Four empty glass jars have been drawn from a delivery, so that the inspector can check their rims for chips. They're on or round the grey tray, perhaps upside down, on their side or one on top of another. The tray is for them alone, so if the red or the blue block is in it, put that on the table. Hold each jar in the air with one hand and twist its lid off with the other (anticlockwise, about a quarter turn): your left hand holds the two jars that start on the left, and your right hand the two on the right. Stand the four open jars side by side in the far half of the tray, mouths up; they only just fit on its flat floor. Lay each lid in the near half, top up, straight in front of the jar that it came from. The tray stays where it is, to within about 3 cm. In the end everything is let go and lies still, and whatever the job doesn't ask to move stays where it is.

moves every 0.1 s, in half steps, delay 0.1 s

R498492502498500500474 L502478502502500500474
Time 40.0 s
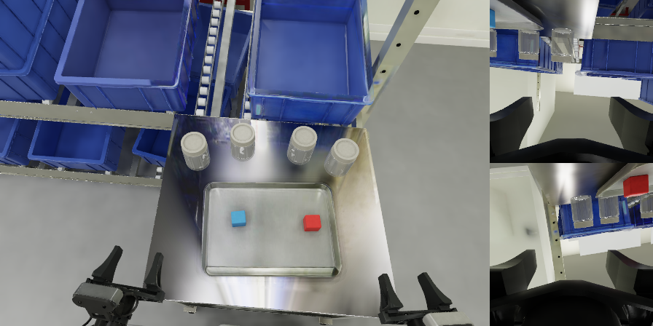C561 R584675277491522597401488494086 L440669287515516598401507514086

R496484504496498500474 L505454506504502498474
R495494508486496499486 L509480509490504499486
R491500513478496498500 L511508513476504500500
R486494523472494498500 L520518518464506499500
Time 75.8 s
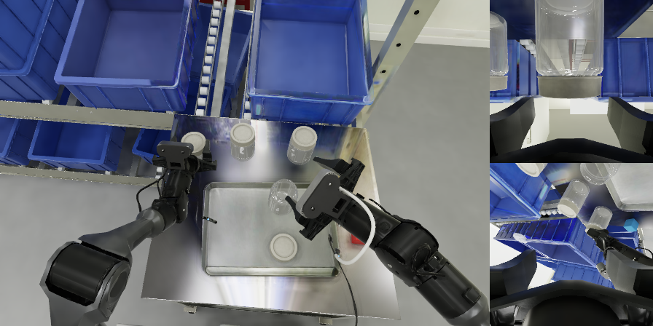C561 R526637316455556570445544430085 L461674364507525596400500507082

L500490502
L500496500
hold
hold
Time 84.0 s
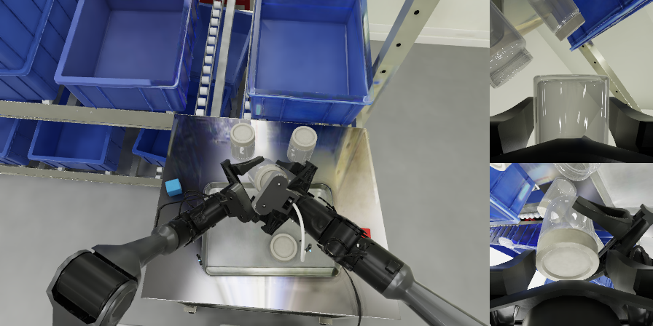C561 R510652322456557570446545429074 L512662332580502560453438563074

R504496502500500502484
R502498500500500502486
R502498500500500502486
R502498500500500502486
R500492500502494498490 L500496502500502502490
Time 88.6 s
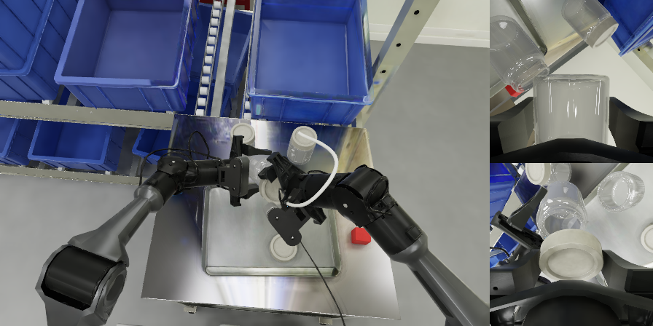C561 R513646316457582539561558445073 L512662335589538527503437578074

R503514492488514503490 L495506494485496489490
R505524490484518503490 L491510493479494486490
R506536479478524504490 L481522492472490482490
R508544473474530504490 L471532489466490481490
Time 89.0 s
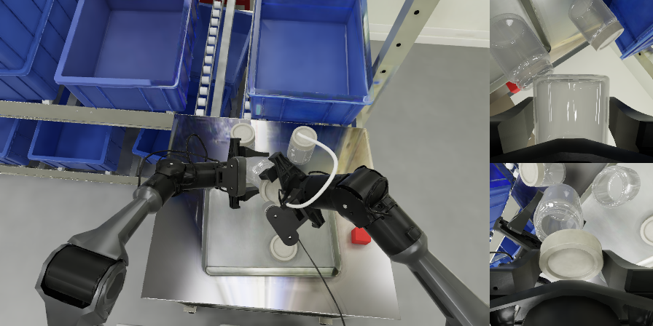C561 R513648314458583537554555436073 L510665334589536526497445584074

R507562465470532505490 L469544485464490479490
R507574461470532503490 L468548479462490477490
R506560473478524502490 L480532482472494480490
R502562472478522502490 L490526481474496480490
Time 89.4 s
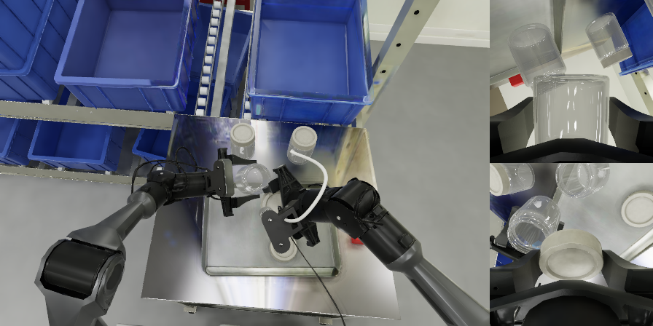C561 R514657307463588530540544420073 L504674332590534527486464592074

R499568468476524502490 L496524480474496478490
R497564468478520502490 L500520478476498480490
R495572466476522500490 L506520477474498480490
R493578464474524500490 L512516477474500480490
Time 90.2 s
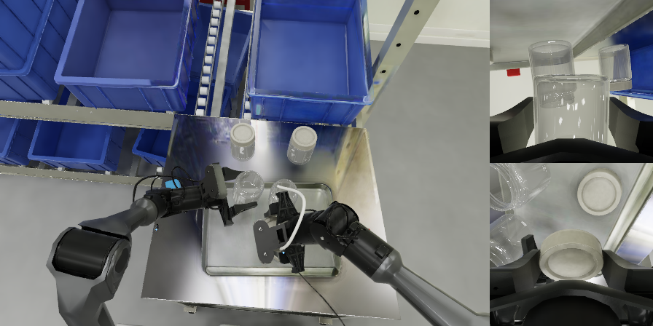C561 R513675297466592518515524404073 L503683330591529529472492596074

R484578477472524498490 L528514475486506483490
R480578478472526500490 L530520475488506483490
R470576483470530501490 L528528475493506485490
R467574487472530502490 L526530476499508488490
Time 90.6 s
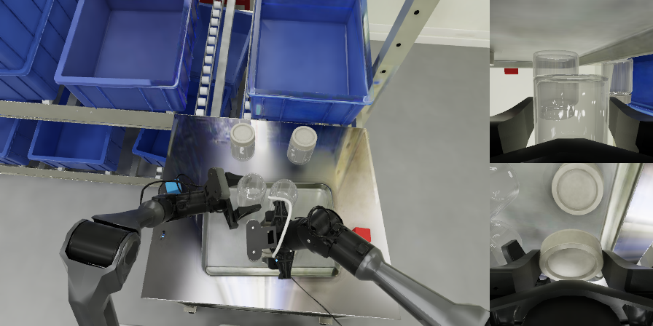C561 R509684295466594511501512401073 L506689329592527529469503595074

R463566493474526502490 L522522478505510490490
R462556499478524504490 L520514480507512489490
R476560498482516502490 L518500478507512489490
R489568493486510499490 L518490480507512489490
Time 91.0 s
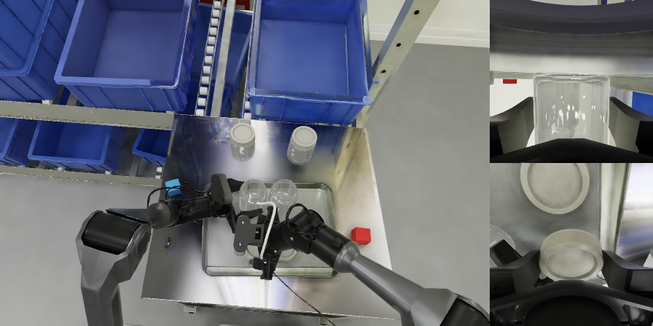C561 R504692295466594506488502401073 L506695329591527530468503595074

R499566492490502497490 L518488480507512489514
R507562489494498497490 L516486478505512492512
R509550489495496494490 L516486478505512492510
R509538491495496494490 L516486478505512492500
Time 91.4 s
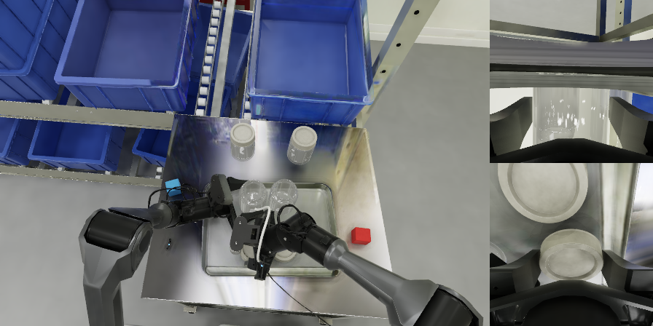C561 R502700295465594505484499401072 L507696330592526530468503595085

R509528491496496496514 L508482473505512493500
R511522489494496497511 L499478470504514496500
R511520489494496497507 L485468467502512496500
R511520487493498495500 L473458464500510496500
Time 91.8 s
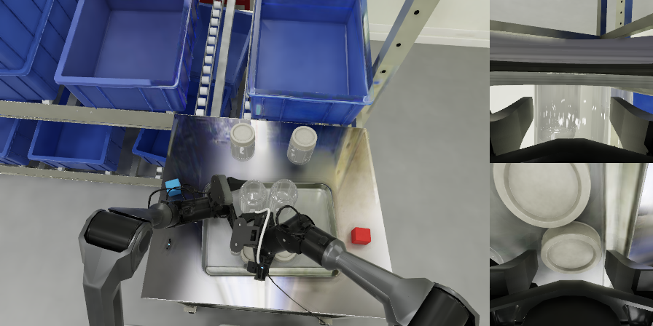C561 R502701295464593505485499401083 L506695329592526530469502595085

R511504489495498494500 L459460467502506504500
R513490491495500494500 L453468468505504510500
R517468490497502494500 L453480470512504519500
R519446492502504496500 L454492474516502525500
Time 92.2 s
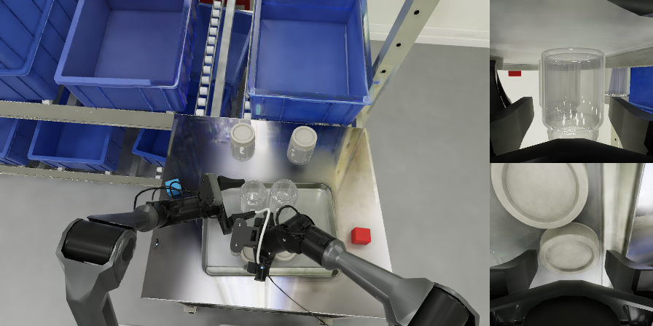C561 R503700294466594504485498401083 L499688327591528531468499595085

R538446501510516501500 L458500482518500526500
R557460509516528503500 L463504487520496526500
R574478520521536506500 L467506495520494526500
R581488533525540510500 L470508501518492526500
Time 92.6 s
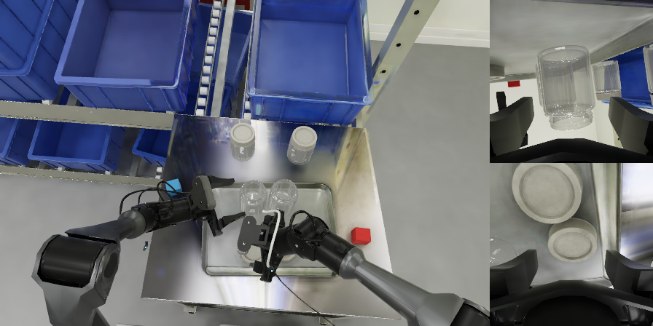C561 R509692295465592515473505404083 L493687326586536537467484593085

R584492545527538512500 L473508508518492524500
R581494553529536513500 L475508510516490525500
R580496559531532513500 L479508512516492523500
R578498561531530515500 L481508512514492523500
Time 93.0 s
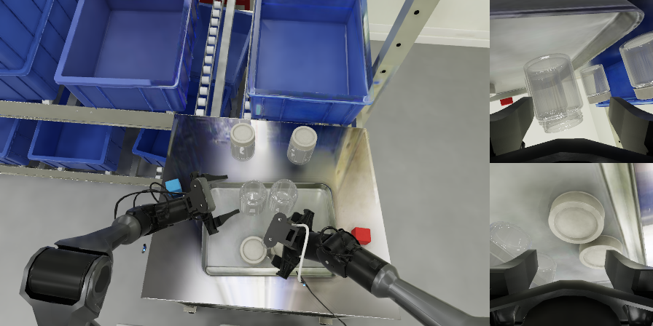C561 R521691300464587533454514412083 L488686329579541545464471589085

R554498547525520510500 L488510505510496517500
R553496550525520512500 L491506511510496517500
R555496557527520512500 L489502517512496517500
R549496552525516510500 L491500517511496515500
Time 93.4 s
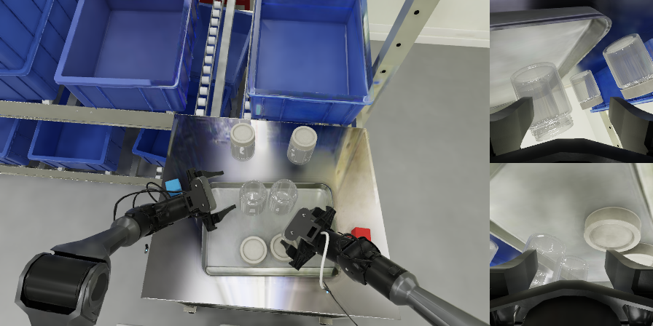C561 R532691308464578551439521424083 L486687332572545552463461584085

R549498558525516512500 L492496523511496515500
R552500562525516512500 L492492525514494517500
R545500558523514512500 L492494523511496515500
R542500565523514512500 L492494523511496515500
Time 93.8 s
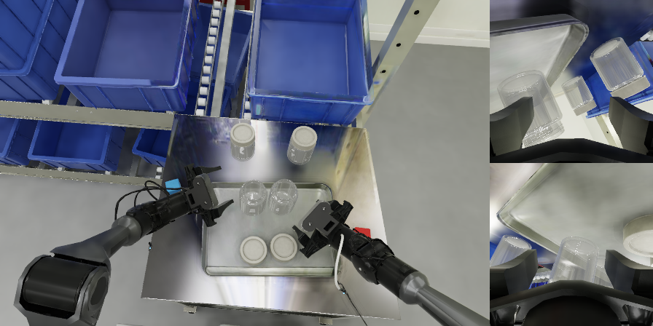C561 R541690317466569563429526434083 L484686336567546558462454580085

R540500571525512514500 L492494525512496517500
R536498565523510514500 L494494523511498515500
R528492572526508518500 L492494523511496515500
R521486578526508520500 L492492523511496515500
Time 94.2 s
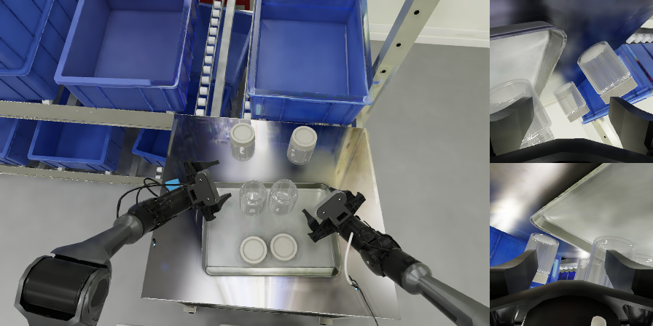C561 R548690327467560573422527443083 L482685340562547563463447577085

R517482583526508520500 L494492521509496515500
R508480592526504526500 L492492521509498515500
R502480596527502530500 L494492519509498515500
R495482583525500528500 L495492516507500513500
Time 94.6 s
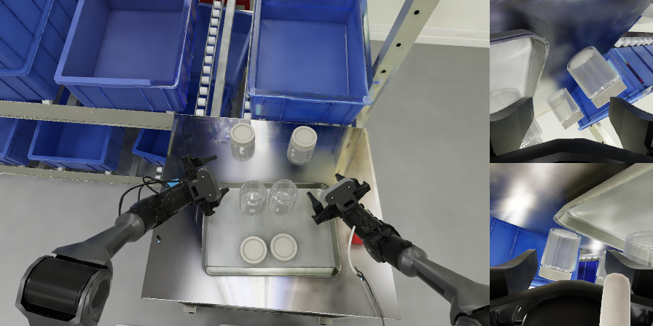C561 R552690340466549580416522451083 L480684344557548567464442573085

R485486576521496530500 L495494514507500511500
R478486568519494530500 L495494512507500511500
R475486562519492528500 L497496510505500512500
R478482546516492523500 L499496508505500510500
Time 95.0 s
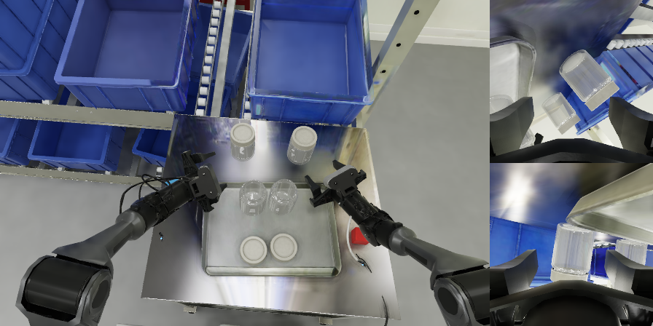C561 R550693351461540583413513453083 L479684346553549569465439571085

R477480538514492521500 L501496506503502508500
R479480532514492519500 L500496504503502506500
R479478530514492519500 L500496504503502506500
R480478526514492517500 L500498502503504506500
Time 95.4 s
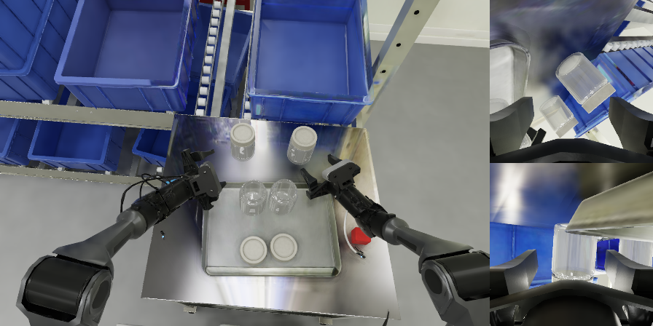C561 R548694356457536583413507452083 L478683347552549570465438570085

R482476524513494515500 L502496502503504506500
R484474520513494513500 L502496502503504506500
R485474517513494513500 L500498502503502508500
R483474518513494513500 L498498504503502508500
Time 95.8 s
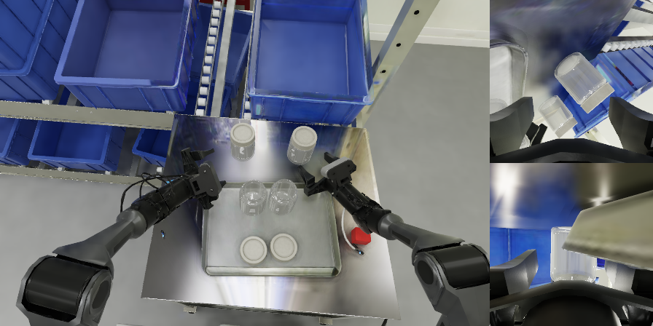C561 R547696359455533583413503451083 L478683347552549570465437570085

R485474515513494513500 L498496504505502508500
R487470511513494511500 L500496502505502506500
R491468509513494509500
R493466507513496507500
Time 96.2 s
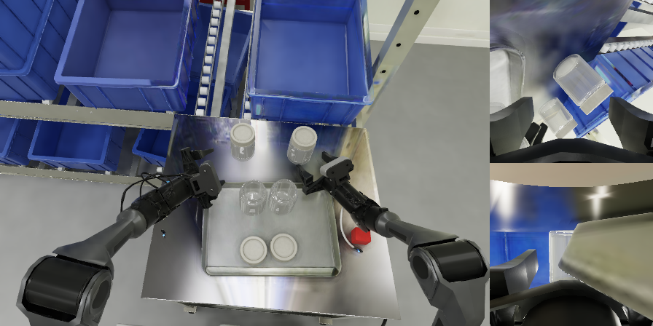C561 R546697360453532582413500450083 L478683348551549571467436569085

R493464507513496507500 L504498498
R492466505512496505500 L504498498
R492466505512496505500
R492470505510496505500
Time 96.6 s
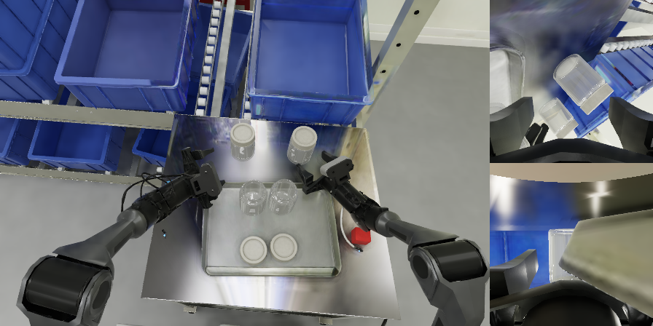C561 R545696360452530583413500450083 L478683348550550571467435569085

R496476504508498503500
R498484502
R500492500
R500494500
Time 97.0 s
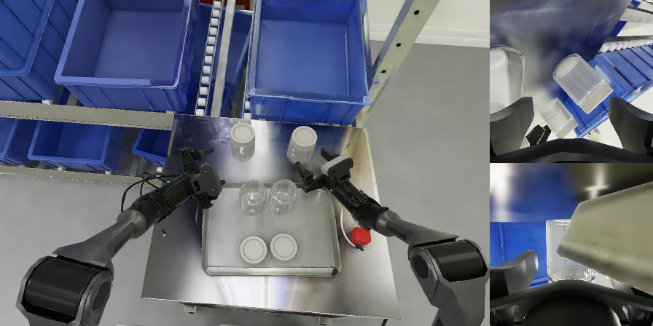C561 R545694361451527583414500449083 L478683348550550571467435569085

R500494500
R500496500
hold
hold
hold
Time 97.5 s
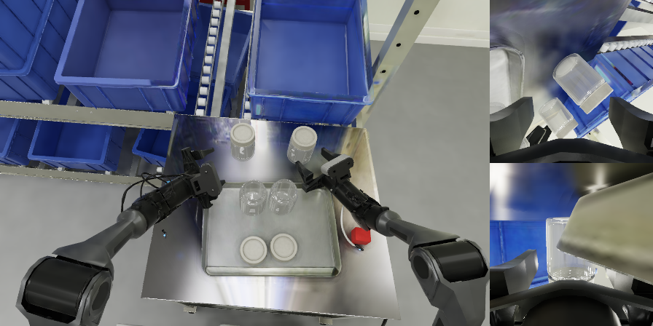C561 R545693361451526583414501449083 L478682348550550571468435569085

R497504506 L503500494500500504500
R493508513498500500500 L505498486501498506500
R482510528 L513498469501500514500
R475520538 L518500454500498518500
R471530541492500501500 L524502436496502524500
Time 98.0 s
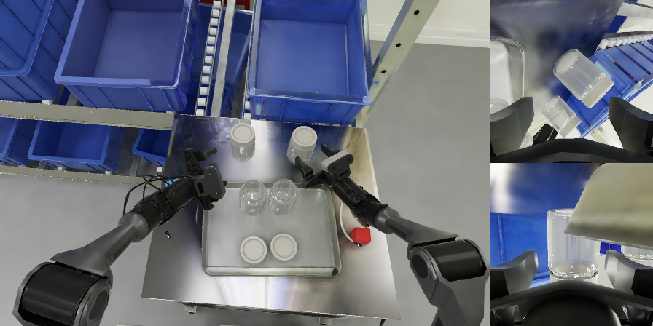C561 R544691364451524584414502449083 L480680345549550571472431567085

R471530539492502503500 L527504423494502529500
R480526528492502503500 L521506438494502523500
R482522522 L525500442492506523500
R484520522 L533492443492508523500
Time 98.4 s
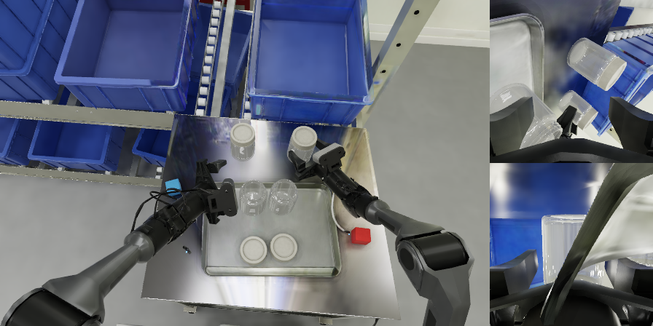C561 R540693371451525584414501449083 L486678334543557570485428568085

R487518515 L528494455494508519500
R489516511 L533488459492510519500
R491516507 L536488457490512521500
R492514505496500500475 L544486448486516521500
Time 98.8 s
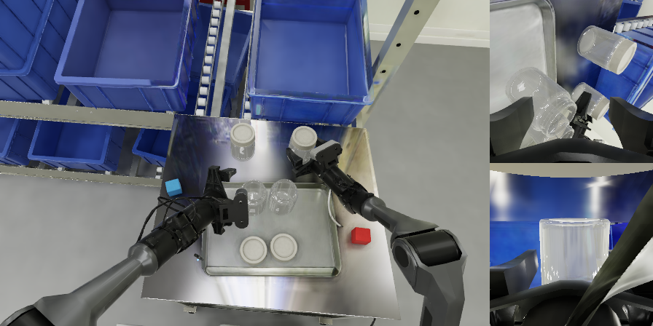C561 R538694373451525584414500449083 L492674327540564566497429570085

R494514503496500500475 L545486446483518518500
R496512500496500500485 L546486448483520516500
R496512500496500500484 L544488450483522514500
R494490499500498500484 L542490456483520512500
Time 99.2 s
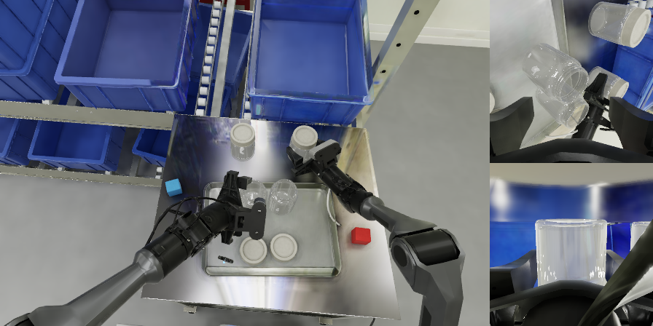C561 R538694373451525584414500449074 L500670318542572556510435575085

R492466499504496502490 L539494460483520512500
R497444492506496499490 L537496461483518512500
R503426486506494499490 L537502461481520512500
R517420462512488495490 L533508465481518510500
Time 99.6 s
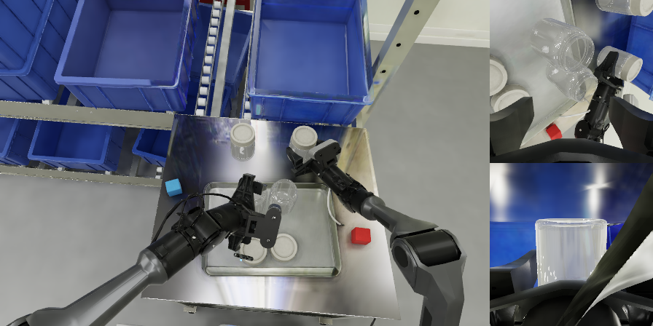C561 R538693372450527582415501448074 L507664312545576546521440578085

R525420444515480493490 L529512469481516510500
R527436447515482493490 L520516476485512509500
R523450438513480493490 L518514478485512509500
R520460428513476491490 L518514476485512509500
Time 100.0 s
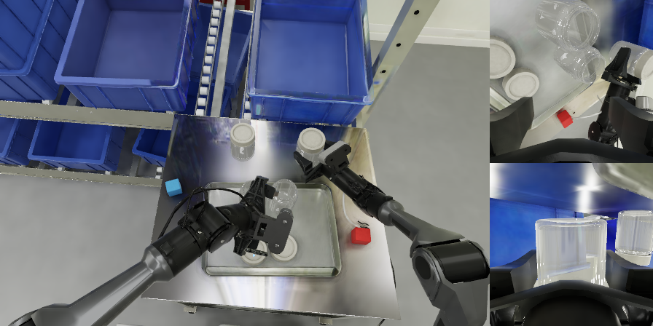C561 R542685364444527579420508440074 L511662308547580538528445579085

R516466426511476491490 L518514476485512507500
R513472423509476493490 L516516477485510507500
R509478419507476493490 L516516478485510507500
R507482421506476495490 L514516479485510507500
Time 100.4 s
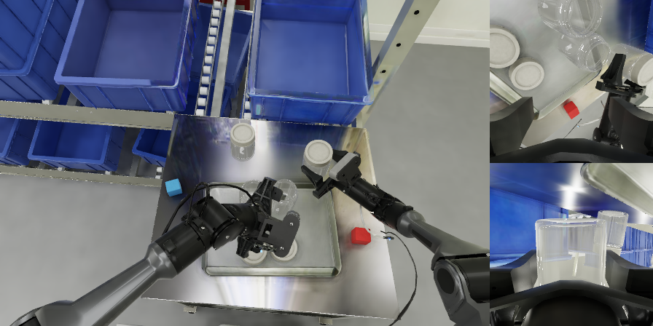C561 R545683351435528571430516430074 L514660305548582532534449579085

R503488417504476496490 L514516479485512507500
R501492416502476496490 L514514477485512507500
R499496418500476496490 L514514477485512507500
R495498418498476498490 L512516477485510507500
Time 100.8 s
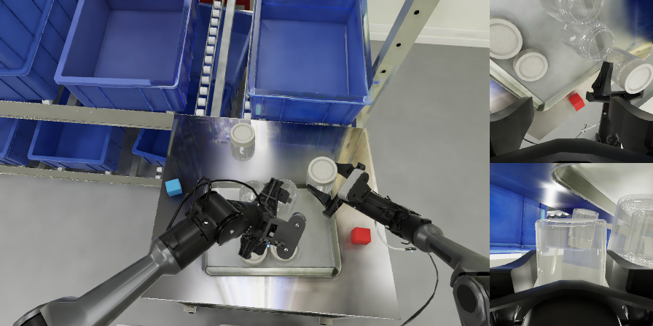C561 R545681339428530563441520422074 L516658302549583527539452579085

R492500414496474498490 L512516477483510508500
R491504420496476500490 L510518479485510507500
R485506419496476498490 L510518479484510505500
R481508419496474498490 L508518481484510505500
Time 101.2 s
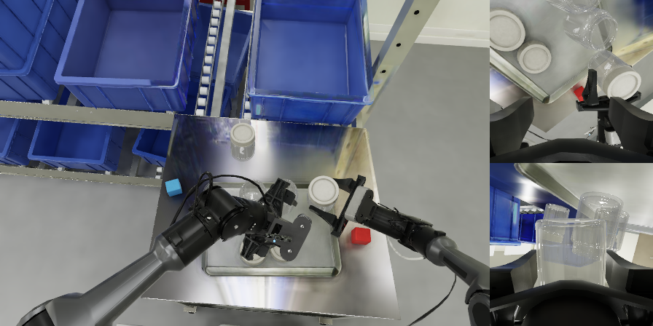C561 R543680323419532549457523413074 L518656300550584521544455578085

R482508431494478499490 L509518483486508505500
R470506434496474496490 L507518483486508505500
R458506435496470496490 L507516483484508505500
R463508449494476497490 L507518483486506505500
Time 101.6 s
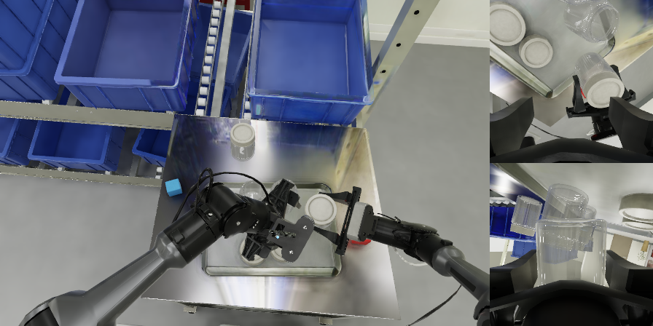C561 R539679312414535536473527408074 L519654298551585517547457577085

R448506460496476496490 L505520486486504505500
R444502475500478496490 L503522490488502505500
R445500487500480496490 L503522490488504505500
R451500496500486496490 L503522490488502505500
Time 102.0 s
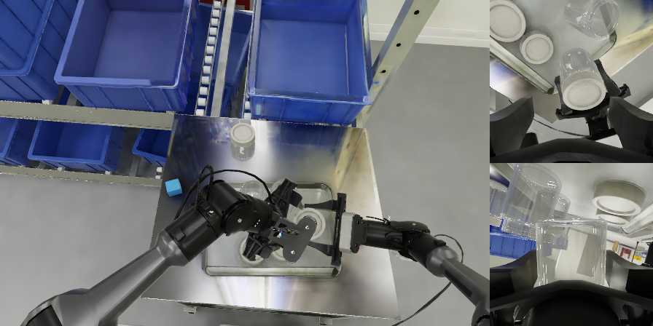C561 R532678305410538523489531405074 L520653298551585515548457577085

R460504502498492498490 L501524490488502505500
R464510505496496498490 L501524490488502505500
R471512511496500498490 L501524490488502505500
R477516514494502499490 L501524490488502505500
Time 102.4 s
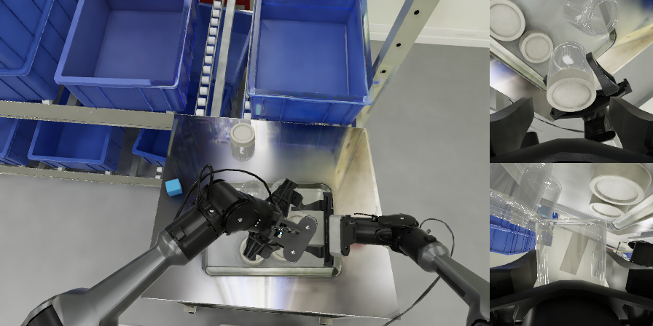C561 R524675303409539515500536407074 L520654297551585514549458577085

R481518516492504501490 L499520492490502505500
R483518516492506501490 L500510496494500503500
R483518514492506501490
R481516514492506499490 L500498500
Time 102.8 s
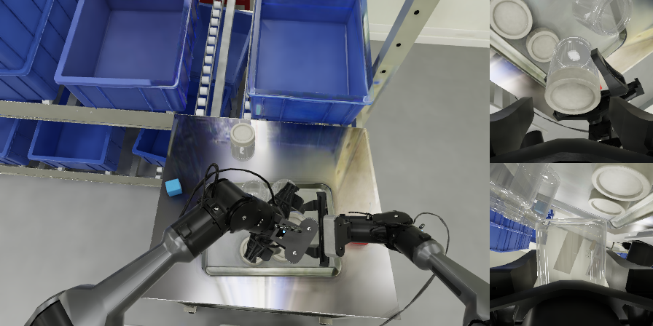C561 R522674302409539512504537407074 L520656296549586510550462578085

R485516515492506501490
R490518519490508501490
R496520520490510501490
R498520520490510501490
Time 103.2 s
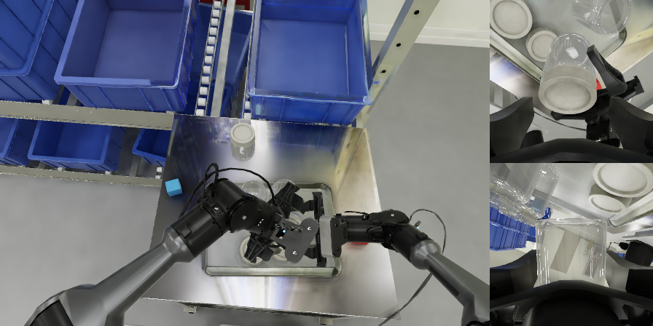C561 R520674302409540511505538408074 L520656296549586510550462578085

R498520518490510501490
R498520518490510501490
R497516516492510501490
R499508512494508501490
